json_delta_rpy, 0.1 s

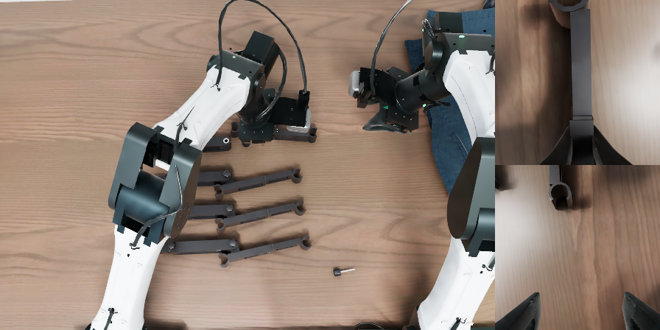R 418 -201 91, 7 49 -87, 99 -14 0, 52. L 415 -16 23, -3 -32 -95, -99 11 0, 11. Camera 30 19 907, 34 1 -94, -2 -100 -2

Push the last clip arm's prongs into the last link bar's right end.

{"right": {"grip": 0.58}, "left": {"position": {"x": -0.3, "y": 0.1, "z": 0.5}, "grip": 0.00}}
